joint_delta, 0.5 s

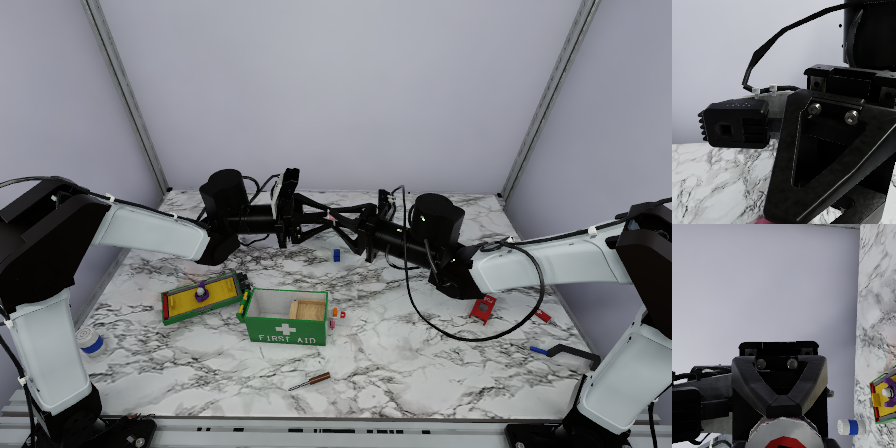R joints 49 96 50 45 -13 85, 306 -4 248, 49 87 -1, 7 -5 -100, 32. L joints -35 107 59 52 54 0, 311 14 248, 2 -100 4, -100 -2 -8, 32. Camera -175 -1 643, 76 0 -65, 1 -100 1

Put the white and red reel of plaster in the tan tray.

R492467467500492500513 L500499499504499499468
